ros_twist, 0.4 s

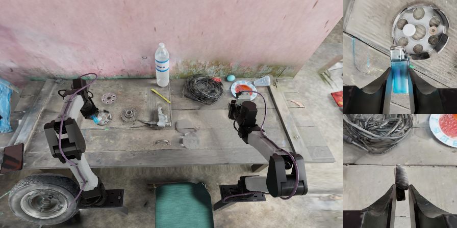R 402 -331 155, 93 -1 -36, -1 -100 0, 17. L 409 420 98, 31 16 -94, 52 -85 3, 21. Camera -160 27 977, 54 -3 -84, -4 -100 1

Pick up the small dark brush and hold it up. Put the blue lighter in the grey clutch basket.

right_twist: {linear: {x: -0.002, y: 0.218, z: 0.013}, angular: {x: 0.02, y: 0.01, z: 1.00}}
right_gripper: {position: 0.000}
left_twist: {linear: {x: 0.100, y: -0.027, z: -0.080}, angular: {x: 0.01, y: 0.01, z: 0.00}}
left_gripper: {position: 0.000}
